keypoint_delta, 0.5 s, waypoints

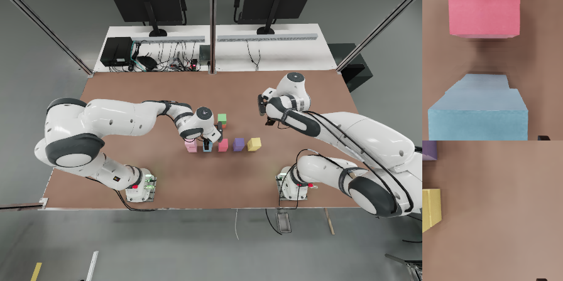R 353 800 460, 0 100 0, -2 0 100, 85. L -32 881 329, 0 100 0, 2 0 -100, 86. Camera 1031, 0 93 36, 100 0 0

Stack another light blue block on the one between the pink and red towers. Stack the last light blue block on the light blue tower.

R500500500500500496500500505 L490441503499500499500500499
